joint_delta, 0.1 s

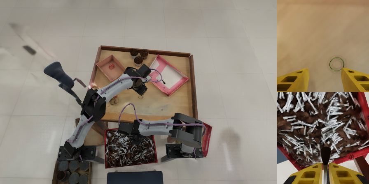R joints 75 101 55 -45 1 7, 75 -44 0, 0 -3 -100, 92 -38 1, 8. L joints -45 136 121 -61 -2 -3, 374 -56 68, 21 -16 -96, -67 -74 -2, 40. Camera -107 -20 970, 46 -3 -89, -2 -100 2

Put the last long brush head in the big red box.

R582592427675493578492 L481528529453513446500
